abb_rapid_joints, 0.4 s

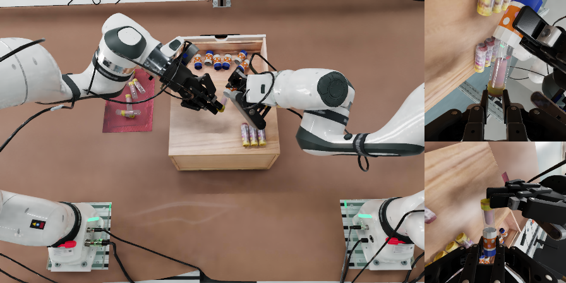R joints 33 -4 18 -142 -28 180 -62, 372 -20 289, 42 52 -75, 46 58 67, 28. L joints -11 5 -25 -126 -71 108 8, 298 32 312, -50 -76 -41, 21 -57 80, 21. Camera -50 27 1046, 32 2 -95, -1 -100 -3
T_ROB_R: MoveAbsJ [32.8,-4.4,17.5,-141.8,-28.4,179.6,-62.2], vmax, fine, tool0;
T_ROB_R: g_MoveTo 28.0;
T_ROB_L: MoveAbsJ [-10.6,4.9,-24.6,-126.0,-70.7,107.6,7.6], vmax, fine, tool0;
T_ROB_L: g_MoveTo 20.6;

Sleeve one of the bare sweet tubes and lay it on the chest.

T_ROB_R: MoveAbsJ [32.9,-4.5,17.7,-141.9,-28.5,179.9,-61.9], vmax, fine, tool0;
T_ROB_R: g_MoveTo 0.1;
T_ROB_L: MoveAbsJ [-11.0,8.4,-24.8,-121.9,-69.0,107.2,10.2], vmax, fine, tool0;
T_ROB_L: g_MoveTo 0.0;
